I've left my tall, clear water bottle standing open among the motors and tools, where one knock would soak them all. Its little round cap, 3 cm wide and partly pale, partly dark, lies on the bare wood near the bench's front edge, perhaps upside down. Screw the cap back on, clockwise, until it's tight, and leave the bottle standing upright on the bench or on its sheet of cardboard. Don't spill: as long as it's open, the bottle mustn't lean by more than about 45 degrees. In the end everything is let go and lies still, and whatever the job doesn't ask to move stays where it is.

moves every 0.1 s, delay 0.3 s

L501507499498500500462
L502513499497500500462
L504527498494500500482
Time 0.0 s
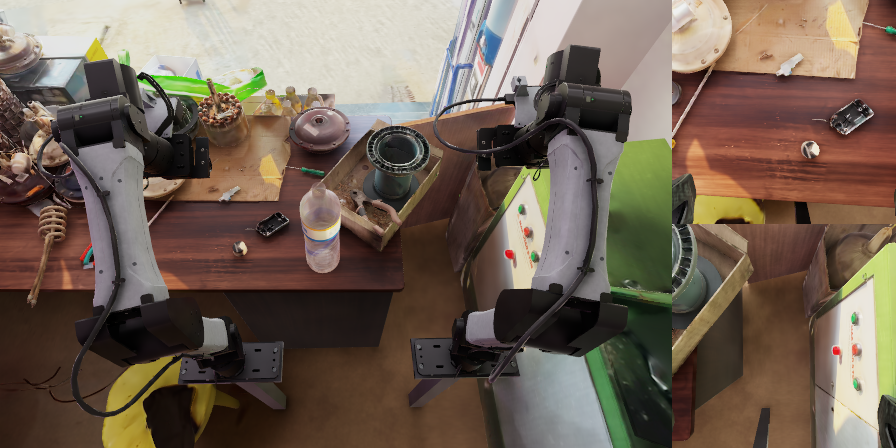C559 R575637364502588548600498500098 L430637361499588547600499504098

L506535498493500501500
L507533496493500501500
L506532495493499501500
L506533495493499501500
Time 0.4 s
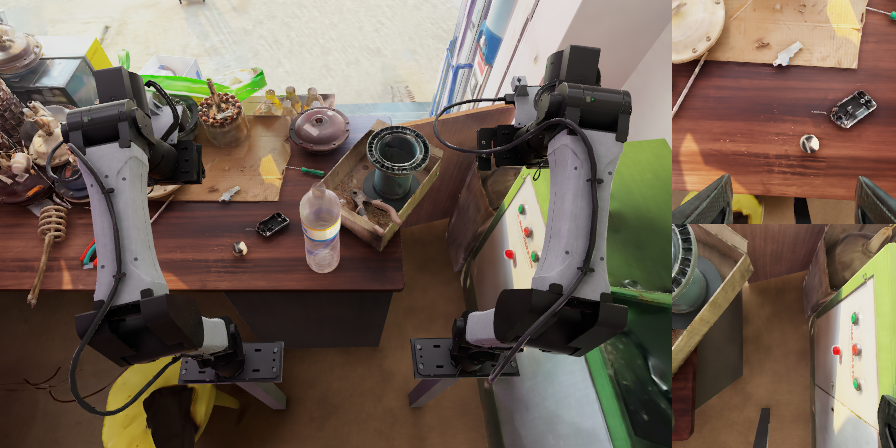C559 R575637364502588548600498500098 L430644361500591542600498503061

L507537495492499501500
L505525496495499501500
L504526497494499501500
L505532498493499501500
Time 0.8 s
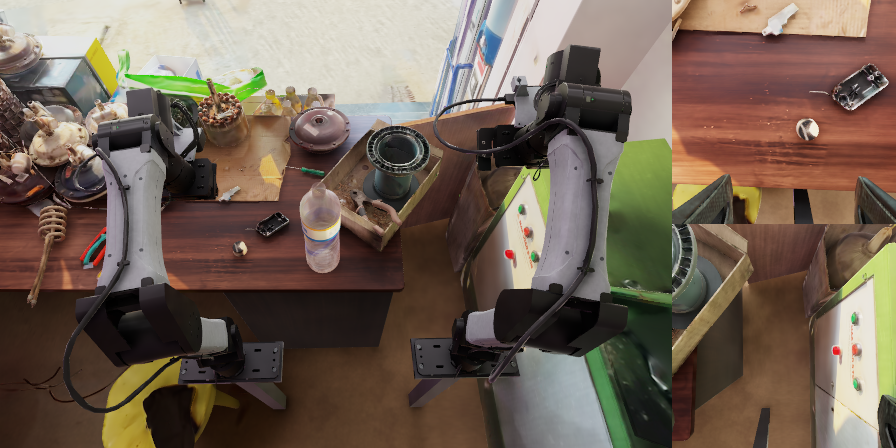C559 R575637364502588548600498500098 L432655360500594533600499502061

L507541497491499501500
L505531497492499500500
L505530497492499500500
L505533498492499501500
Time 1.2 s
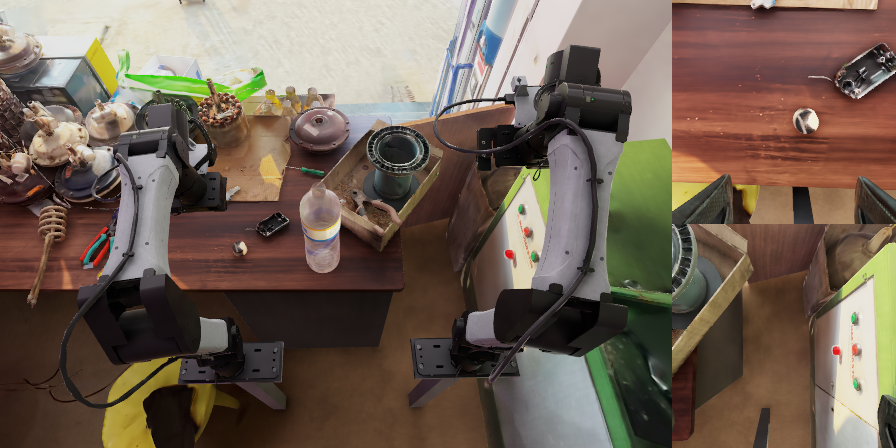C559 R575637364502588548600498500098 L435667358500597524600499502061

L507541497490499501500
L505532497492499501500
L504527497494499501500
L504523498495499501500
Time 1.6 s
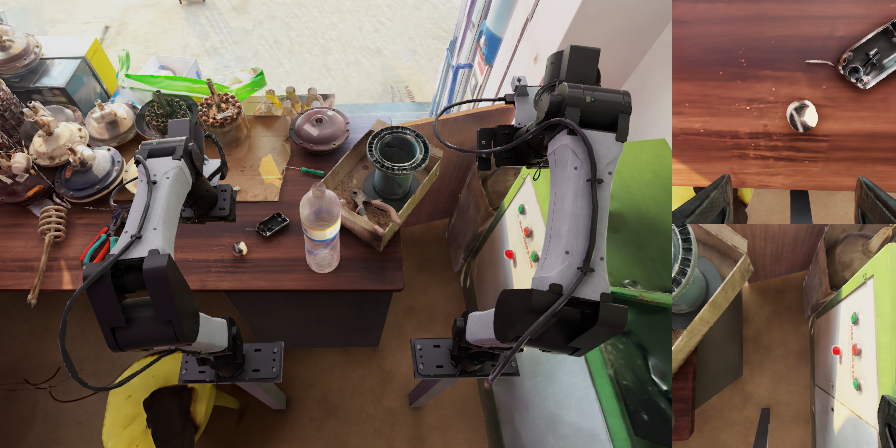C559 R575637364502588548600498500098 L436679357501599515600499501061

L504524497494499501500
L504522498494499501500
L503518498496499501500
L503515499497500501500
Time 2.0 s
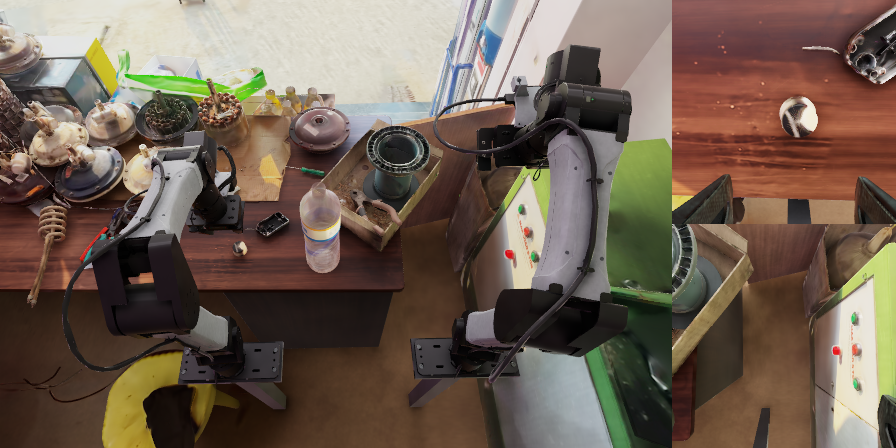C559 R575637364502588548600498500098 L438688356501600507600499502061

L502510499
L502509499498500501500
L501509499
L502511499497499501500
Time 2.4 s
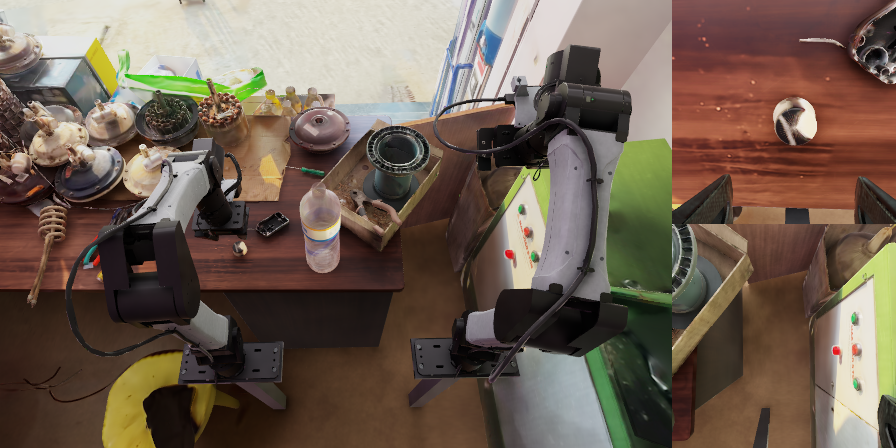C559 R575637364502588548600498500098 L439693356501600502600499501061

L502511499497499501500
L502510499
L501507499
L501504499
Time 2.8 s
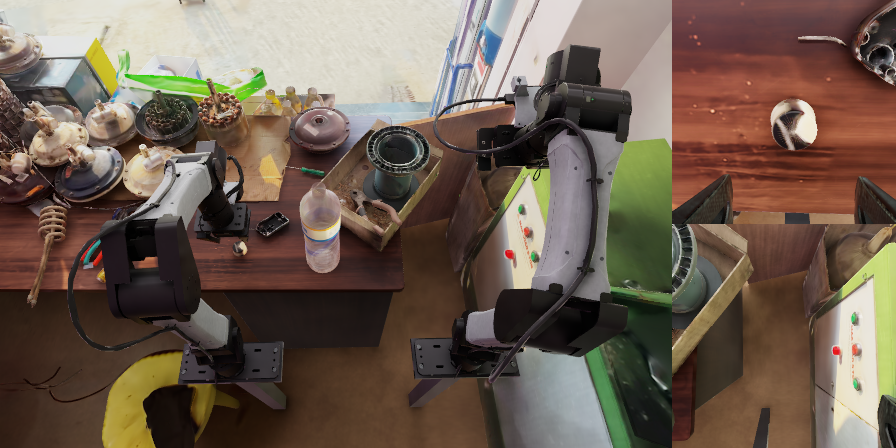C559 R575637364502588548600498500098 L439696356501600500600499501061

L501503500
L501503500
L501503500
L501503500
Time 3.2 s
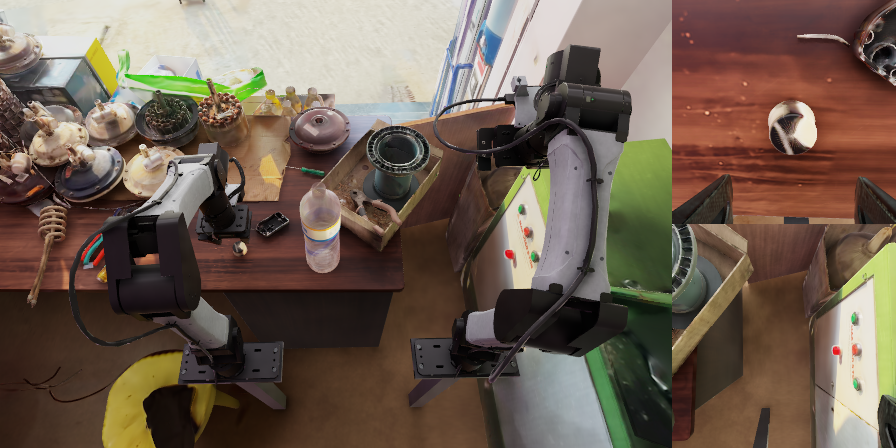C559 R575637364502588548600498500098 L439697355501600499600499502061

L501502500
hold
hold
hold
hold
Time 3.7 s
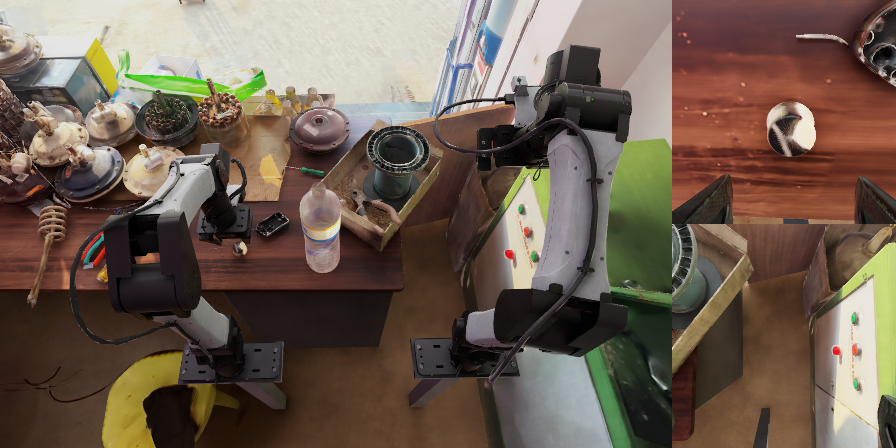C559 R575637364502588548600498500098 L440698355500600499600500502061

L500504500
L500507500
L499514500
L499518501
L499516500
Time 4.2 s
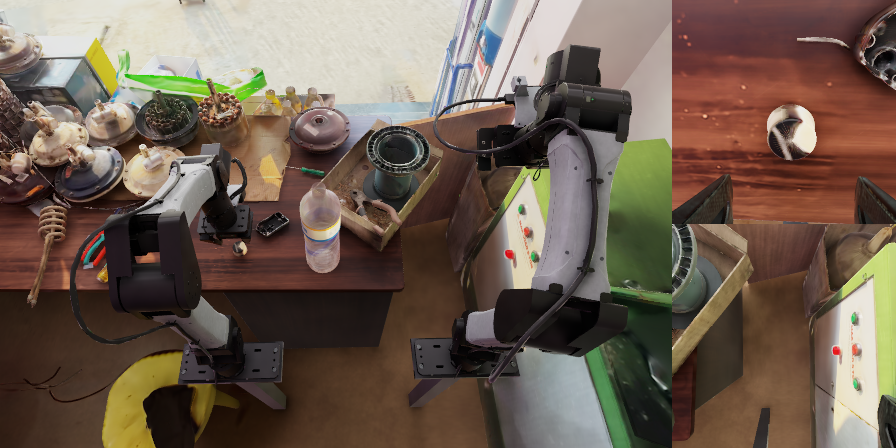C559 R575637364502588548600498500098 L440698356500600500600500502061

L499514498
L499511499
L499511499
L499509499
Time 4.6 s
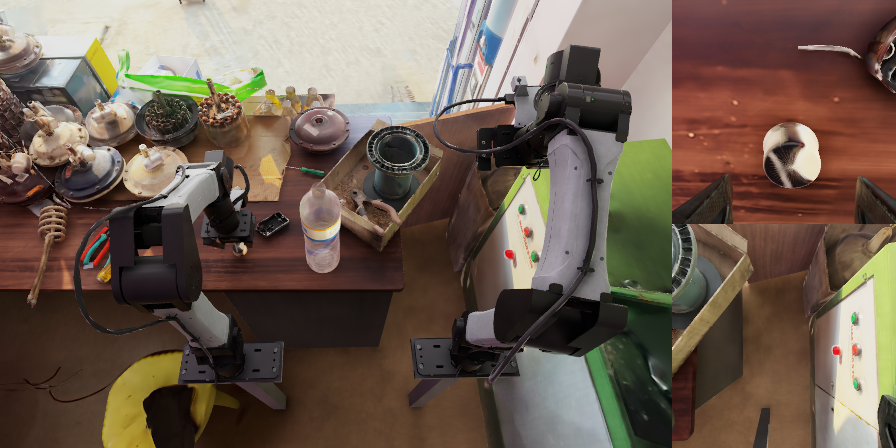C559 R575637364502588548600498500098 L439704356500600499600500502061

L499509499
L499506500
L499506500
L499506500
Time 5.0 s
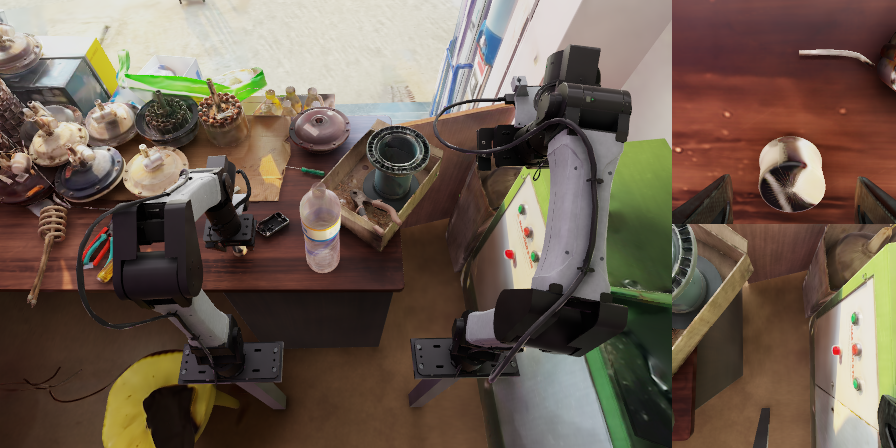C559 R575637364502588548600498500098 L439708356500600499600500502061

L499505499
L499503499
hold
hold
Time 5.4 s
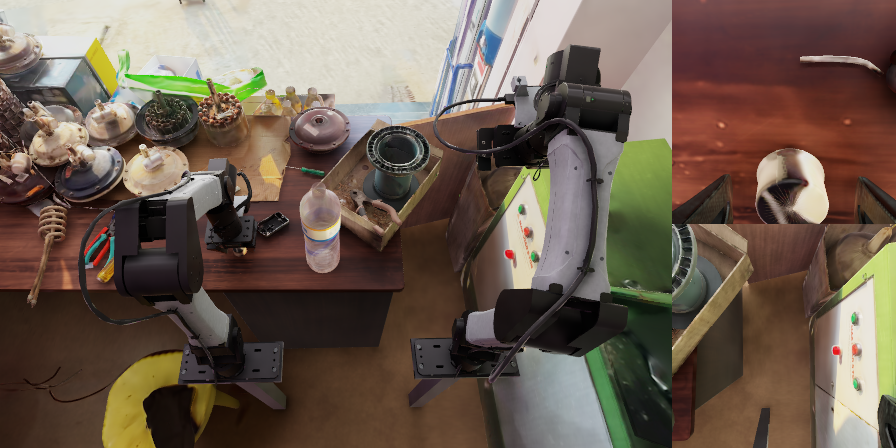C559 R575637364502588548600498500098 L439710356500600499600500502061

hold
L499500500499500500460
L499500500500500500460
L499499500500500500460
L501499501500500499469
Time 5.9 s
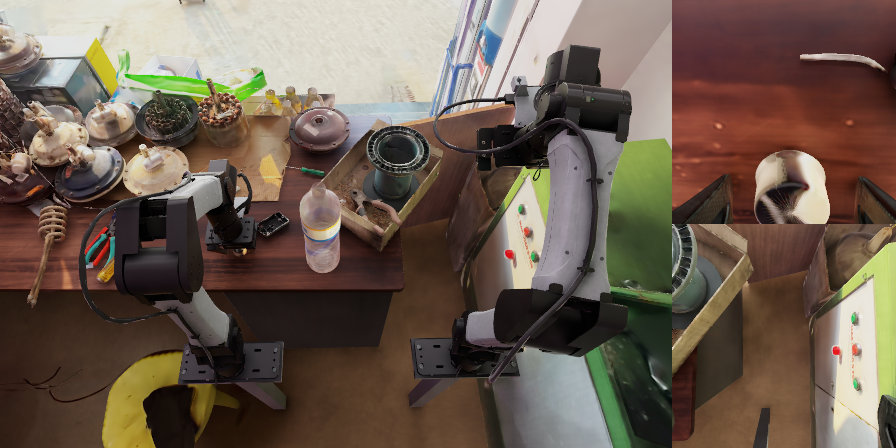C559 R575637364502588548600498500098 L440710356500600499600500502050

L501499501500500499469
L501499501500501499469
hold
hold
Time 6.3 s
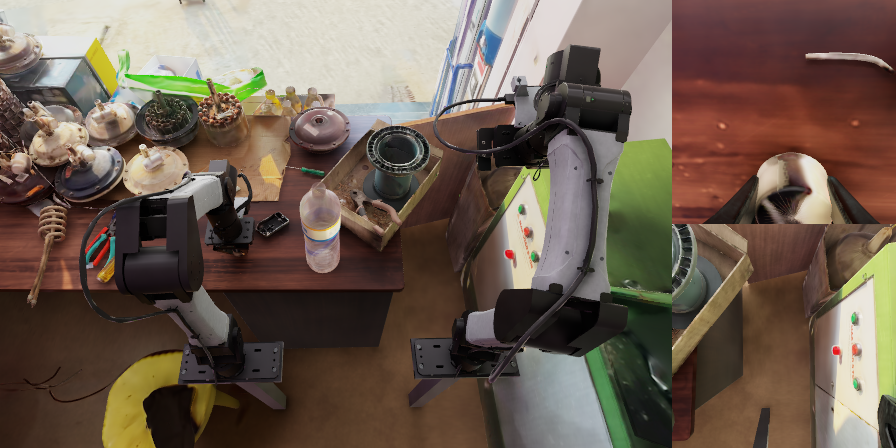C559 R575637364502588548600498500098 L439711356499600499600501502032

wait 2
R497501499501498501500 L501492501501498499490
R493502499502497502500 L501485502502496498490
R485504498505493505500 L501471504504490497490
R477502497509490507500 L500457509508486497490
R476500495508489507500 L499456512510485497490
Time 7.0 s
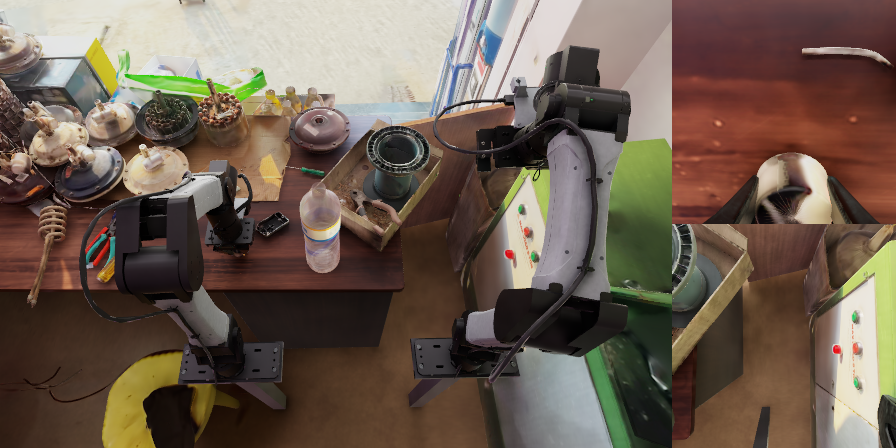C559 R575638364502588547600498500098 L439711355499600498600501502032

R472501495509487508500 L499455511511482497490
R468504497510485509500 L500454507509480496490
R469504497509485509500 L500457507509480496490
R467504496510484510500 L500454509510479496490
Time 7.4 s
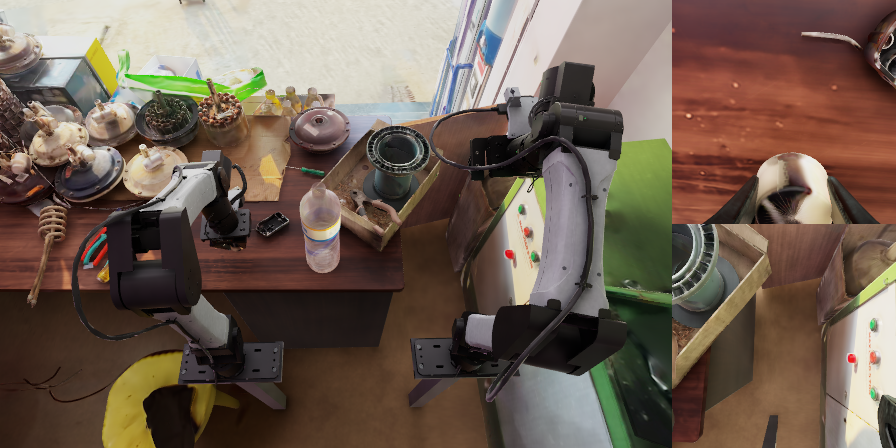C559 R571641362495585552600502506098 L440701355503600499599498511032

R464504497511483510500 L501453506509477496490
R468503496509485509500 L500459506509480497490
R467503495510484509500 L500458506510478496490
R465505496511482510500 L501455503509476495490
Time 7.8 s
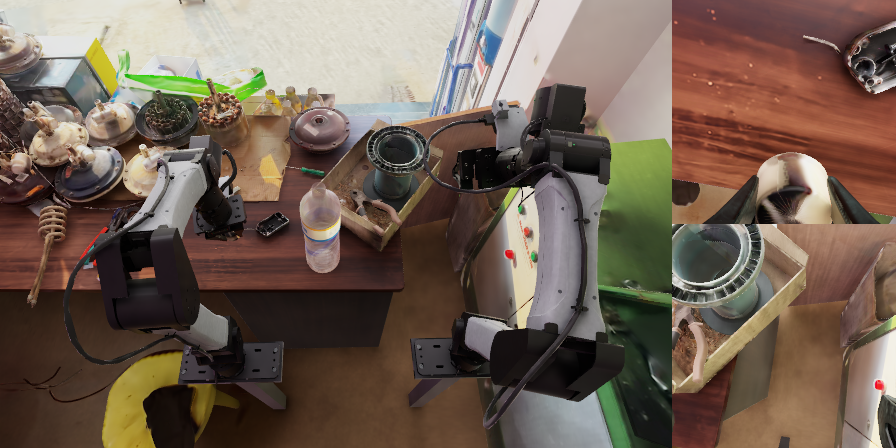C559 R563644362482579558598509519098 L441688355506600504596493527032

R470504495509485508500 L500463504508480496490
R468504494509484509500 L500461505510478496490
R466505494512482510500 L501459502509476495490
R462509492513479511500 L502453501510473494490
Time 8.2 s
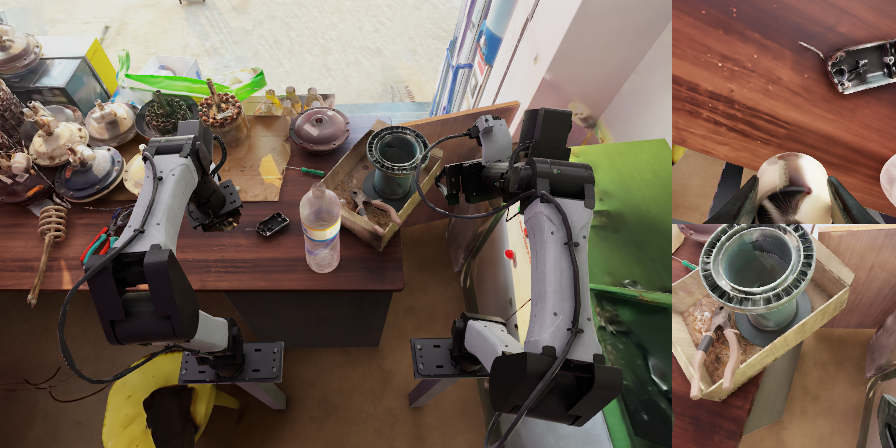C559 R555647361468571562594514533098 L441676355507599511589488544032

R460510490513478512500 L503450502511472493490
R459510489512477512500 L503452501511471492490
R459510488512477512500 L504454500510471492490
R460511486512477511500 L504456499510471491490
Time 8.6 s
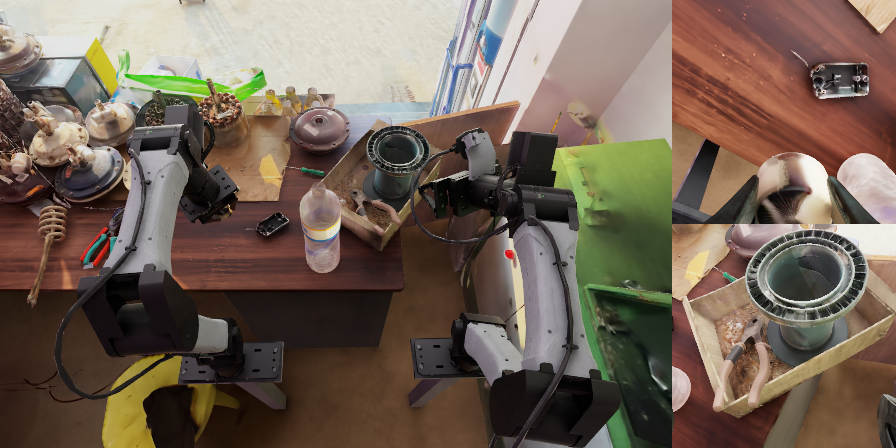C559 R547652361453560565586516548098 L442665356508598519577482561032

R461512484512477511500 L505457499510472490490
R463512483511477511500 L506458498510473489490
R464513481510477511500 L507459498510473489490
R465514479510477511500 L507460497510473488490
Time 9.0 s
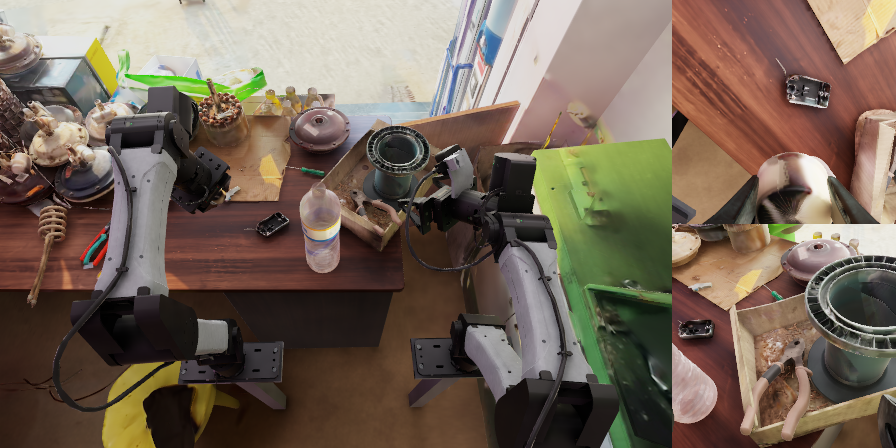C559 R536657359435545561573515567098 L443652356508595530556471578032

R465516477509477511500 L507461496509473488490
R468517475506478510500 L505463495509474487490
R472517475503480509500 L504467496508476488490
R477514478501483507500 L503474496507480490490
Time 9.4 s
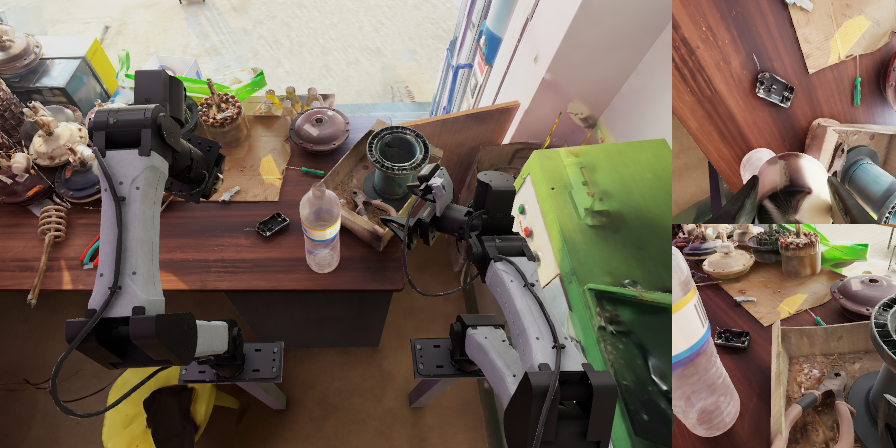C559 R526662356419528552556507583098 L445641356509591540532460586032

R481511480500485506500 L503478496506484492490
R485509482500488505500 L502481495505487493490
R487507484500489505500 L501482495505488494490
R489506486499491504500 L500484495505490495490
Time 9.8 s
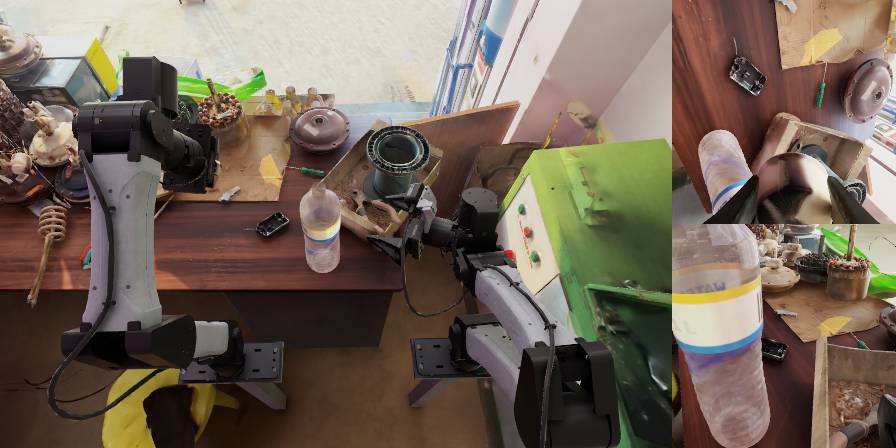C559 R518668351409518539540503592098 L447632356510587548509452587032

R490506487498491503500 L500486495504491496490
R492504489498493503500 L500487495504493498490
R492504489499493503500 L500487495504494498490
R492504489499493502500 L499488496504493498490
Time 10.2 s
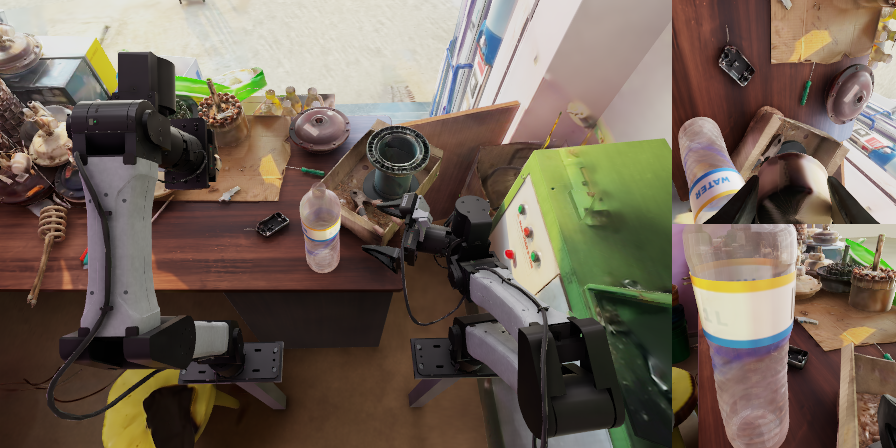C559 R515670348406513532532501595098 L447629356510586550498449586032

R493505489498493502500 L498488496504493498490
R495502491499495502500 L498490496504495499490
R496501493498496501500 L498491496503496500490
R497501494498496501500 L498492496503497501490
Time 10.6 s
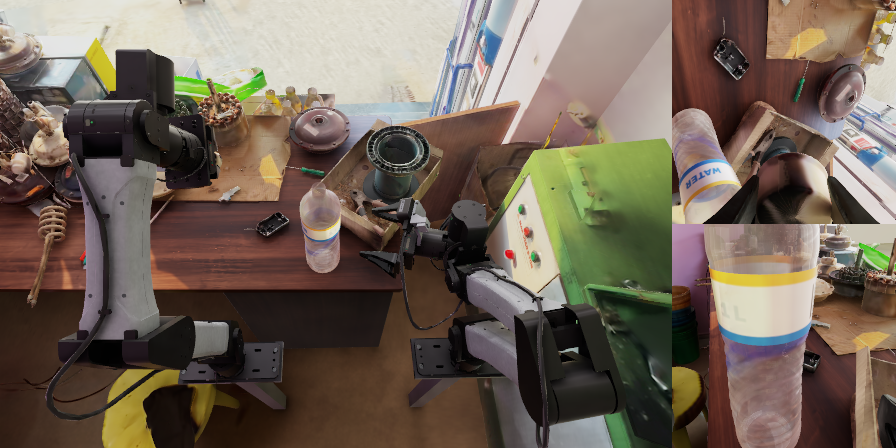C559 R513671346404511527527500596098 L448627356511585552491448585032

R497500495498497501500 L497492496503498501490
R497499495498497501500 L497493496503498501490
R497499496498497501500 L497493496503498501490
R498499496 L497494496503498501490
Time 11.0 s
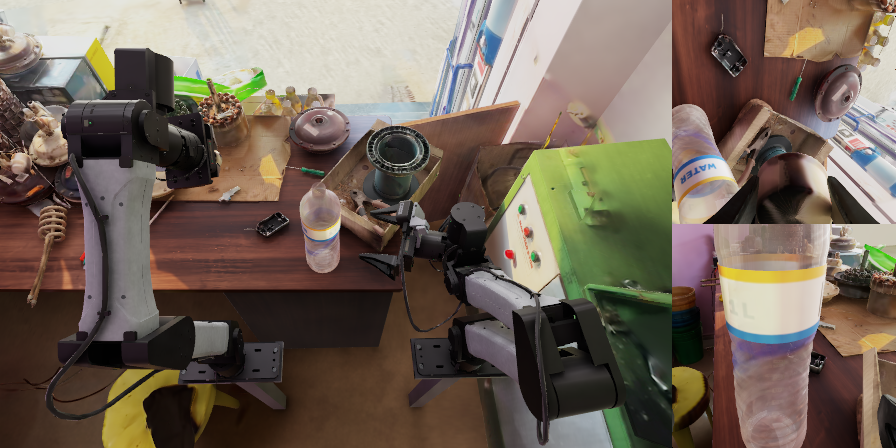C559 R513672345404510526526500597098 L448627356511584553489448585032

R498499498 L498496497
L499498499
hold
hold
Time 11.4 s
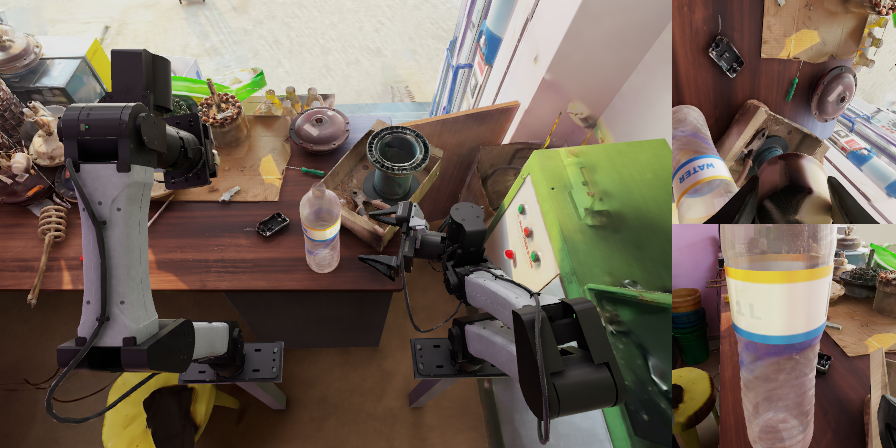C559 R512672344403510524524502597098 L448625355510583555488446583032

hold
R496500502
R492500503
R482502508
R474503514
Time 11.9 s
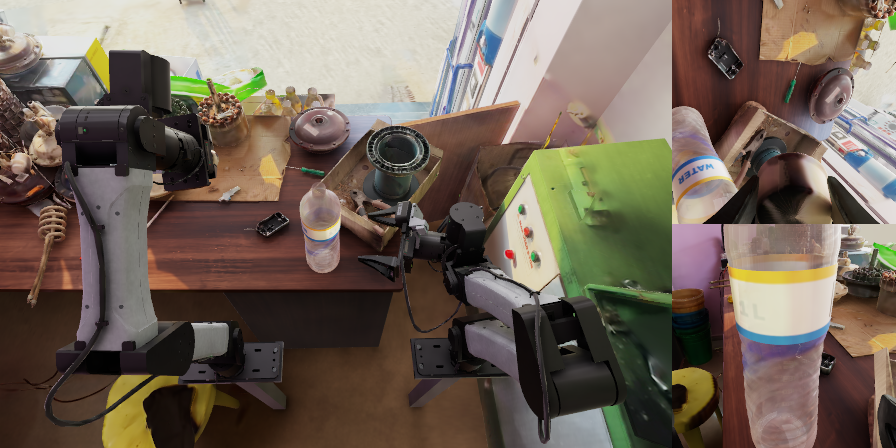C559 R512672343403510522523502597098 L447625354509583556488446583032

R469504519499505499500
R470500523500507499500
R474496524501508500500
R479495523502508500500
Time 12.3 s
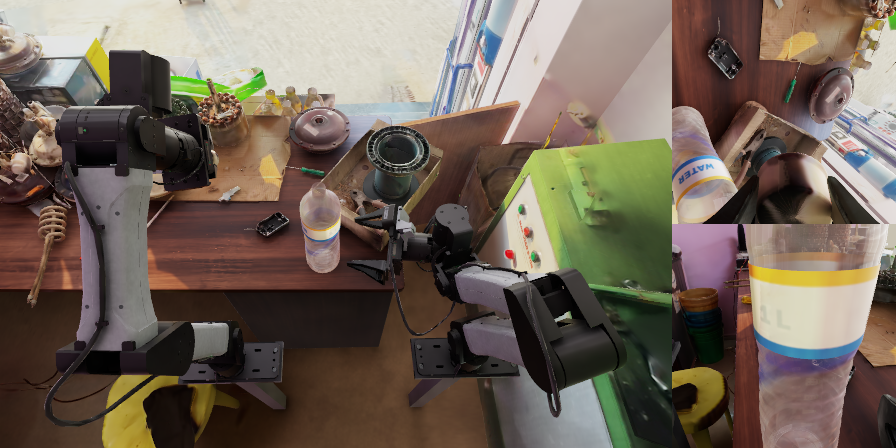C559 R505674342402510516516502599098 L448625354509583556488446583032

R482495521502507500500
R485494520502507500500
R487493518502506501500
R488492515502504501500
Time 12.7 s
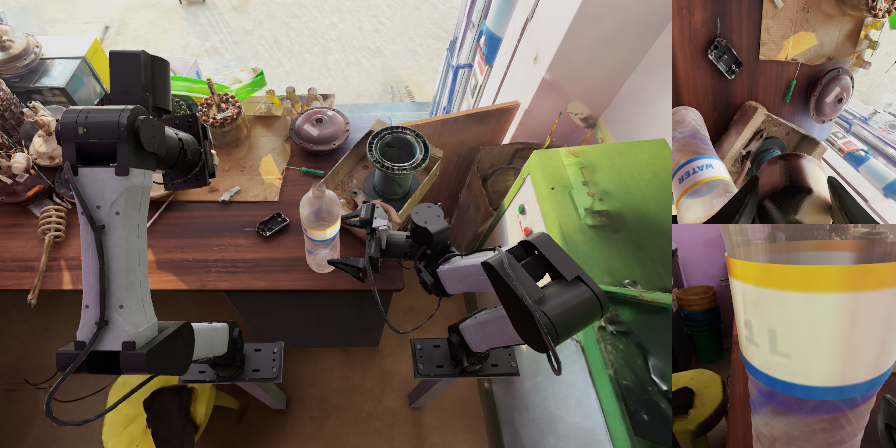C559 R496676344402511517518503598098 L448625354509583556488446583032

R490492513502503501500
R490492512503503501500
R490493512503503501500
R489493512503503501500
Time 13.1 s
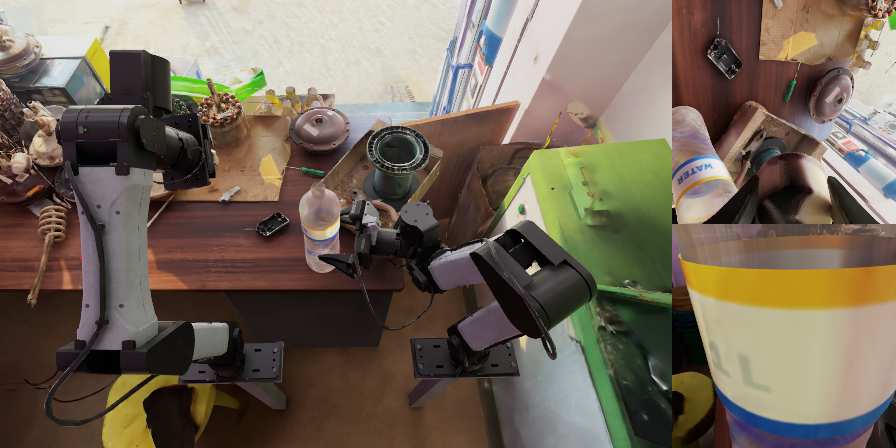C559 R492676347403512520520503598098 L448625355509583555488446583032

R492492511502503501500
R495491510502503501500
R497491509502503502500
R497491509503502502500
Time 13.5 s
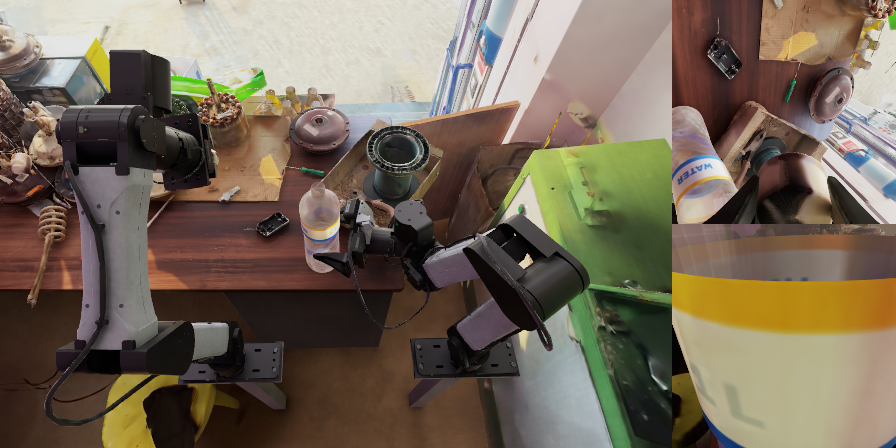C559 R490677347403512520521503598098 L448625355509583555488446583032

R497492509503502501500
R497493509502502501500
R498494507
R499497504
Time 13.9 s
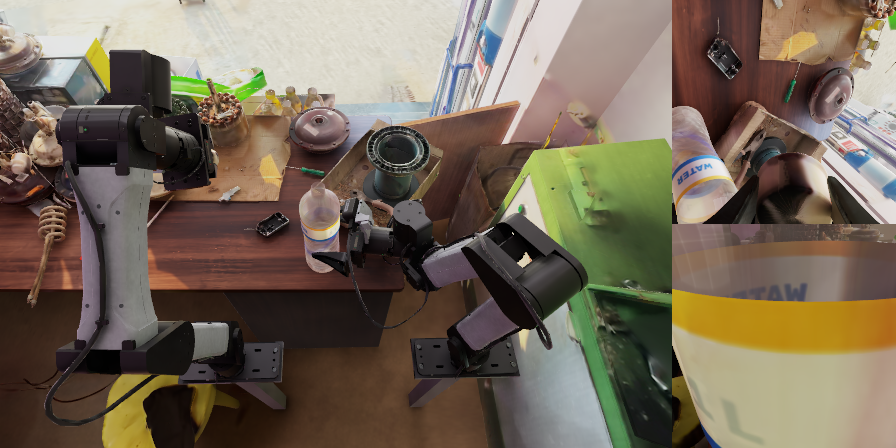C559 R489676348403511521521503598098 L448625355509583555488446583032

R500499503
R500499502
hold
hold
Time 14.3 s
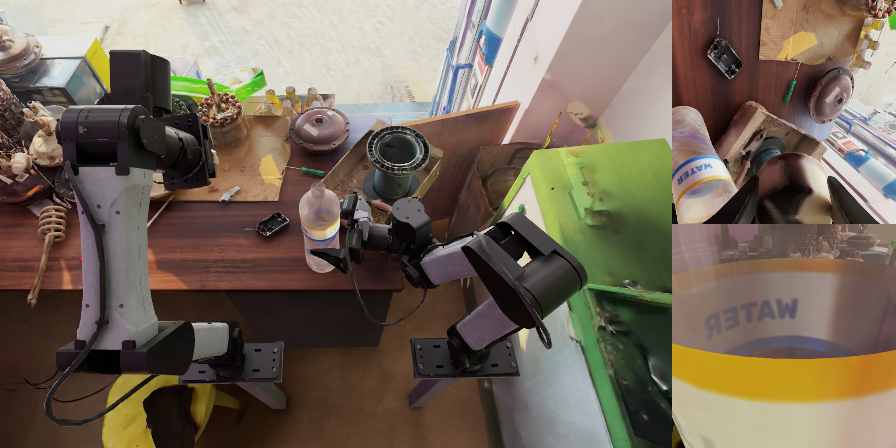C559 R488675349403510521522502598098 L448625355509583555488446583032

hold
R500500500500500500460
R500500500500500500460
R500500500500500500460
R500500499500500500460
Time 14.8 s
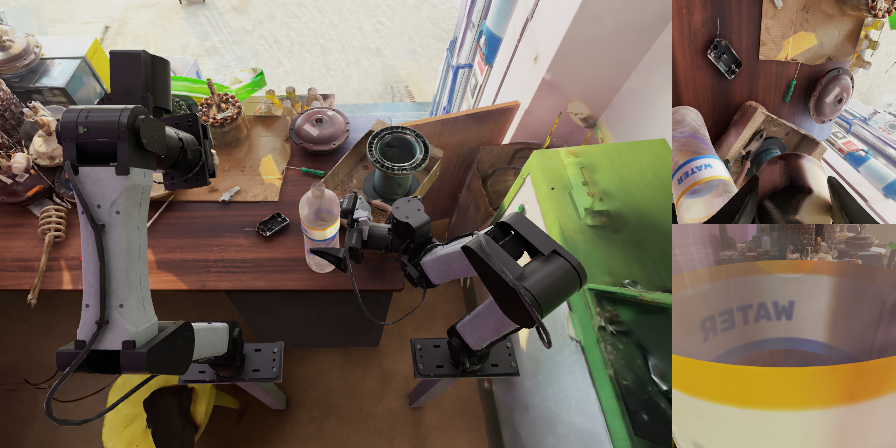C559 R488674350403510522523501597088 L448625355509583555488446583032

R500500499500500500460
R500500499500500500460
hold
hold
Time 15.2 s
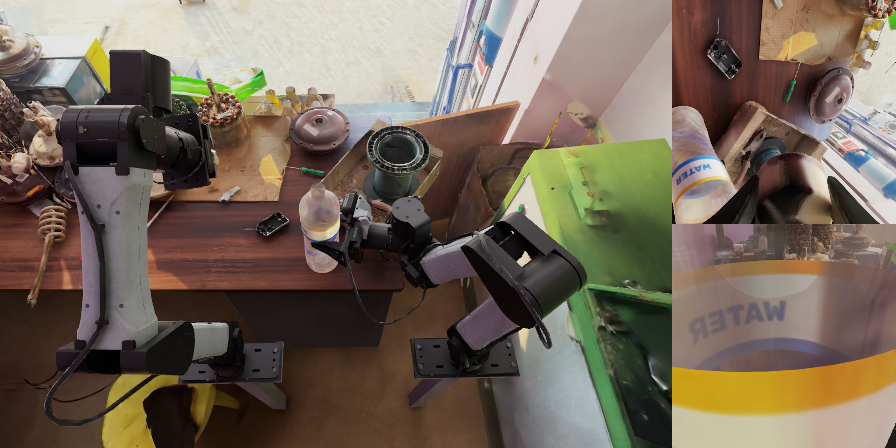C559 R489674350403510523523501597076 L448625355509583555488446583032

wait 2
R498495499
R496490500
R484482505503499500490
R474474509506499500490
R465472514510499501490
R461470522514501502490
